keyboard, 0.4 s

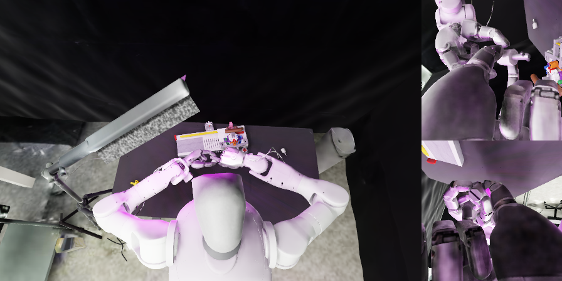R 25 1099 376, -51 81 29, 70 59 -40, 38, tips -47 -72 199, -46 -121 200, -26 -79 97, -5 -80 91, 14 -85 82. L 14 1110 375, 96 20 -21, 12 41 91, 17, tips -40 89 190, -41 117 192, -22 83 95, -3 85 90, 15 90 78. Camera 1301, -1 91 40, 100 1 0

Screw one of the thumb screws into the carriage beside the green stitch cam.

R> a3 f4 w2 x1 L> x17
